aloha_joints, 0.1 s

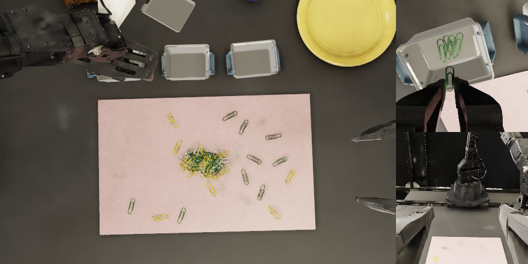R joints 1 -54 67 -2 -17 0, -3 -182 323, -2 100 8, 100 1 2, 62. L joints 26 11 23 0 57 -47, 163 147 59, -1 1 -100, -27 -96 -1, 7. Camera 3 -3 862, 7 2 -100, 0 -100 -2
[0.459, 0.197, 0.401, 0.002, 0.997, -0.822, 0.11, 0.015, -0.941, 1.177, -0.032, -0.289, 0.007, 0.99]

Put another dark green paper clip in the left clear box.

[0.491, 0.206, 0.413, 0.005, 0.966, -0.855, 0.07, 0.015, -0.941, 1.177, -0.032, -0.289, 0.007, 0.99]
